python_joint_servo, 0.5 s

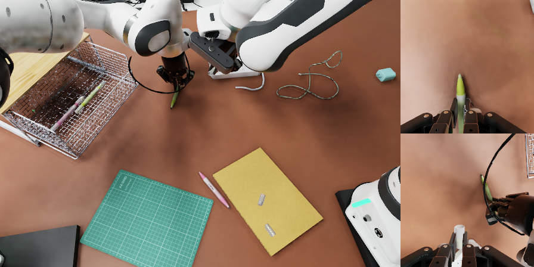R joints 14 3 27 -141 -8 162 -88, 423 -156 173, 24 19 -95, 66 68 31, 13. L joints -47 59 -3 -67 3 125 -28, 512 -40 14, 0 0 -100, -37 -93 0, 13. Camera -133 -55 716, 53 -5 -85, -13 -99 -3
right.servo_j([0.239, 0.053, 0.465, -2.453, -0.139, 2.834, -1.531])
right.gripper.move(0.013)
left.servo_j([-0.824, 1.022, -0.048, -1.164, 0.060, 2.176, -0.491])
left.gripper.move(0.013)

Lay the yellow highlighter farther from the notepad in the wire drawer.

right.servo_j([0.236, 0.061, 0.461, -2.440, -0.141, 2.837, -1.538])
right.gripper.move(0.000)
left.servo_j([-0.792, 0.958, -0.076, -1.194, 0.037, 2.143, -0.437])
left.gripper.move(0.000)
